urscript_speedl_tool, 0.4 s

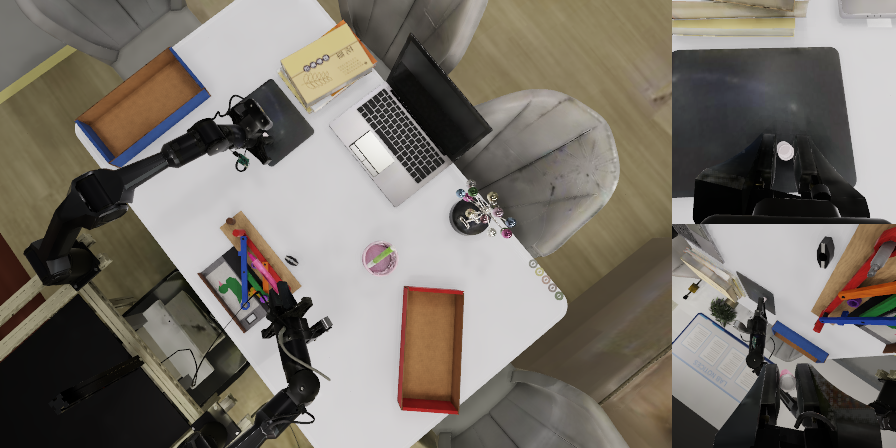R -126 884 -72, -29 45 84, -63 57 -52, 12. L -189 1035 326, 42 86 29, 56 1 -83, 13. Camera 1063, 0 100 9, 100 0 0

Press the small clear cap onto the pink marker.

speedl(in_tool([0.000, -0.002, 0.000, 0.00, 0.00, 0.00]), a=5) # right
rq_move(255) # right
speedl(in_tool([0.024, 0.000, -0.055, -0.01, -0.01, -0.02]), a=5) # left
rq_move(255) # left
